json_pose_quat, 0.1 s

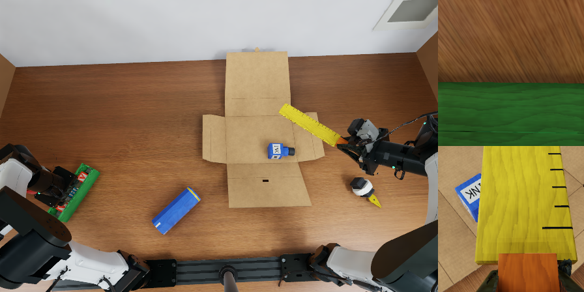R 300 -312 192, 52 59 -62, 76 -65 1, 20. L 237 473 33, 0 0 -100, 88 -48 0, 37. Camera 68 20 797, 37 -1 -93, -4 -100 -1
{"right": {"position": [0.300, -0.312, 0.192], "rotation": [0.179, -0.816, -0.376, -0.400], "gripper": 0.020}, "left": {"position": [0.237, 0.473, 0.033], "rotation": [0.000, 0.859, 0.512, 0.000], "gripper": 0.037}}

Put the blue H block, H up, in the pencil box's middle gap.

{"right": {"gripper": 0.016}, "left": {"position": [0.239, 0.475, 0.076], "rotation": [-0.001, 0.861, 0.509, 0.013]}}
